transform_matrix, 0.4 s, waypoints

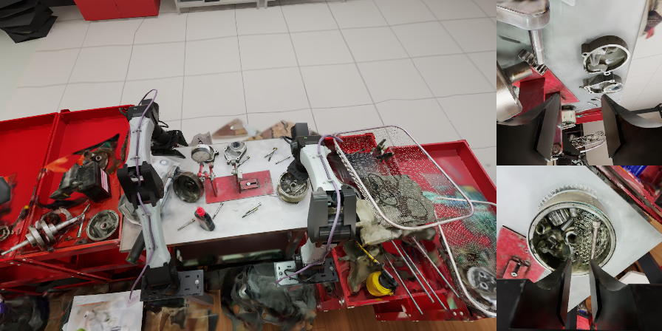R 306 -246 109, 16 -21 -97, -80 -60 0, 21. L 478 187 115, 6 -24 -97, 97 -21 11, 50. Camera -130 -44 974, 51 -2 -86, -9 -100 -3
right matrix: 0.576 -0.802 0.157 0.306 -0.776 -0.597 -0.206 -0.246 0.259 -0.003 -0.966 0.109; gripper: 0.021
left matrix: 0.228 0.972 0.060 0.478 0.948 -0.207 -0.243 0.187 -0.224 0.112 -0.968 0.115; gripper: 0.050

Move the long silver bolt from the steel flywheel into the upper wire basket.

right matrix: 0.565 -0.814 0.134 0.294 -0.782 -0.581 -0.226 -0.254 0.262 0.023 -0.965 0.104; gripper: 0.022
left matrix: 0.228 0.973 0.045 0.478 0.946 -0.210 -0.246 0.186 -0.230 0.099 -0.968 0.109; gripper: 0.051
